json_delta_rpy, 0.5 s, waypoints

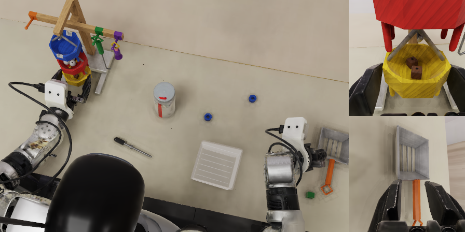R 305 -377 53, 47 -64 -61, -5 -71 70, 26. L 367 232 54, 99 -1 -14, -2 -100 -3, 64. Camera -22 -115 992, 34 8 -94, 24 -97 0

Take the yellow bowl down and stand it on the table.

{"right": {"position": {"x": 0.0, "y": 0.1, "z": 0.0}, "grip": 0.31}, "left": {"position": {"x": -2.8, "y": -2.2, "z": 5.9}, "rotation": {"roll": -0.3, "pitch": -0.3, "yaw": 0.1}, "grip": 0.28}}
